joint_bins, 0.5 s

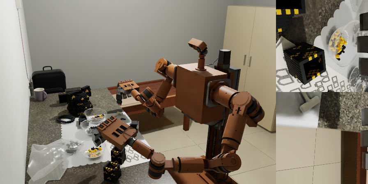R joints 124 -98 -115 -100 -107 111 35, 375 -473 109, 9 0 -100, 79 61 8, 79, tips -133 -43 139, -181 -132 130, -160 -163 127, -135 -189 115. L joints -133 -65 -57 65 -145 -44 -97, 617 141 161, -27 -31 -91, 93 -33 -17, 78, tips -133 52 135, -170 140 128, -145 168 127, -119 192 115. Torso joints 433. Base. Head -9 43. Camera 1017 1283 868, -38 -86 -34, -91 40 0

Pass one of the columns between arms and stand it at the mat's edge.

128 128 128 128 128 128 128 177 128 128 128 128 128 128 128 128 128 128 128 128 138 114 115 93 133 97 166 162 128 128 128 128 128 128 128 128 128 128 128 128 128 128 128 128 128 128
